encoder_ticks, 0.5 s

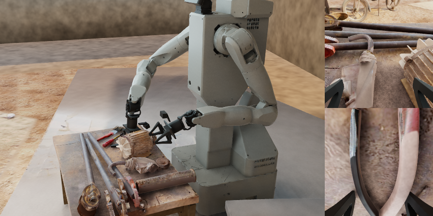R joints -48 -33 82 93 52 34 70, 497 -33 13, 8 0 -100, -16 99 -1, 61. L joints -30 3 2 -125 3 27 1, 451 237 148, 93 -2 -37, -2 -100 1, 89. Camera 959 1764 889, -32 -88 -34, -94 34 0
1506,1676,2983,3103,2644,2439,2850,61,1705,2079,2072,623,2084,2352,2061,89

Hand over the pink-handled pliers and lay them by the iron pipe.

1505,1678,2982,3100,2650,2437,2841,9,1706,2079,2073,619,2085,2357,2062,89
